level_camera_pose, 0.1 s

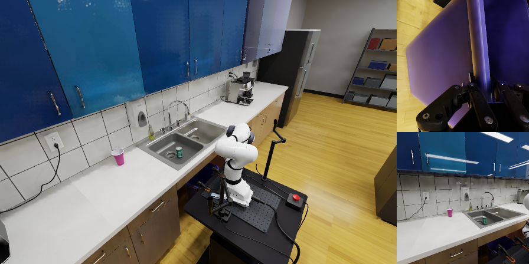R 157 1347 1365, -73 68 2, -62 -68 39, 25. Camera 977, 0 51 86, 100 0 0
R539837591427568502438432539025

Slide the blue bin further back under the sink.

R534837594427567509442431543000
